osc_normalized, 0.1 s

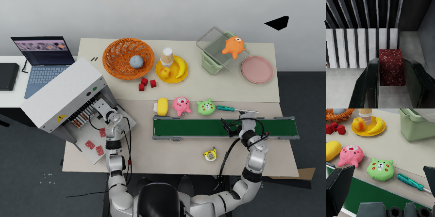R 351 -292 226, 84 34 -43, 38 -93 -1, 82. L 432 296 116, 58 63 -52, 73 -68 0, 25. Camera 79 -5 1034, 36 0 -93, 0 -100 0

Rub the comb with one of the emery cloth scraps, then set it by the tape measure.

[0.000, 0.000, 0.000, 0.000, 0.000, 0.000, -1.00, -0.051, 0.044, 0.002, -0.005, 0.000, 0.000, 1.00]
